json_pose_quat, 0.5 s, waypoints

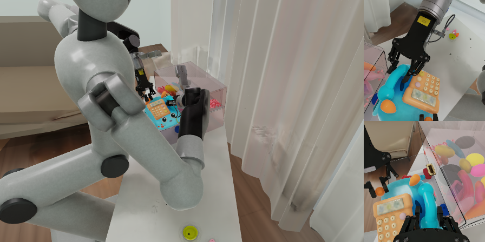R 314 139 231, 5 81 -58, 98 -15 -13, 32. L 221 207 243, 7 -64 -76, -89 -38 24, 17. Camera -72 -763 902, 34 71 -62, 91 -42 1
{"right": {"position": [0.314, 0.139, 0.231], "rotation": [0.341, -0.694, -0.555, -0.307], "gripper": 0.032}, "left": {"position": [0.221, 0.207, 0.243], "rotation": [0.273, 0.805, -0.483, 0.209], "gripper": 0.017}}

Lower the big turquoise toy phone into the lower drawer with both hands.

{"right": {"position": [0.311, 0.156, 0.230], "rotation": [0.341, -0.683, -0.568, -0.307], "gripper": 0.000}, "left": {"position": [0.213, 0.222, 0.237], "rotation": [0.265, 0.812, -0.472, 0.217], "gripper": 0.000}}
